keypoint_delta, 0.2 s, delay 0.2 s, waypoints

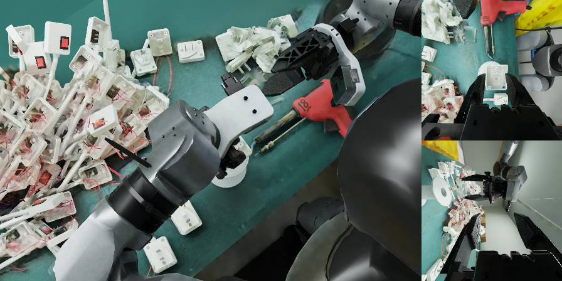R 77 591 293, -79 -17 -59, 15 -99 8, 57. L 27 650 218, 37 91 20, 52 -2 -85, 34. Camera 770, -1 94 33, 100 1 0

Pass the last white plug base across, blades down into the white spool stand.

R500499501500507499500498499 L507502508475511495479510484
